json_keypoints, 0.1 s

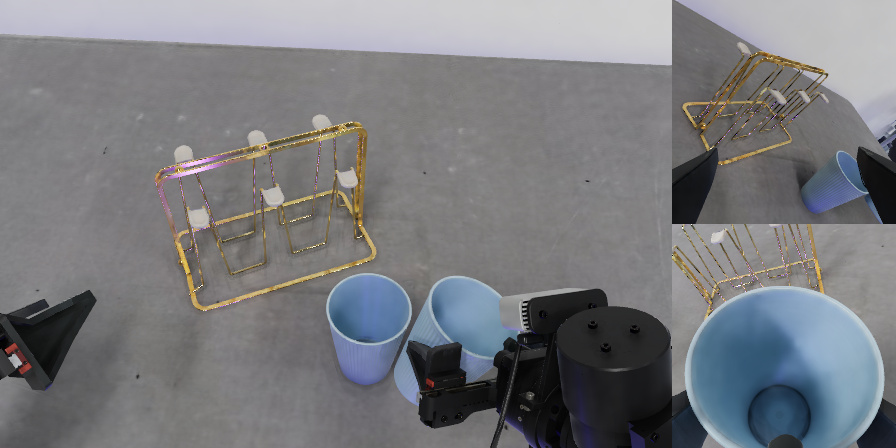R 246 -118 139, 67 53 -52, 42 -85 -32, 72. L 220 208 183, 86 -46 -20, -25 -74 63, 88. Camera -39 -49 622, 65 7 -76, 11 -99 0
{"right": {"points": [165.4, -182.0, 201.6, 226.3, -79.3, 154.1, 265.2, -157.4, 124.4]}, "left": {"points": [115.9, 263.5, 207.5, 206.4, 168.5, 217.1, 232.9, 248.1, 149.5]}}

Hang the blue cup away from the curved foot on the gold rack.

{"right": {"points": [156.2, -175.5, 217.0, 223.9, -76.3, 179.1, 249.3, -137.4, 141.2]}, "left": {"points": [119.4, 257.2, 216.3, 210.5, 164.0, 234.3, 233.3, 233.4, 155.0]}}
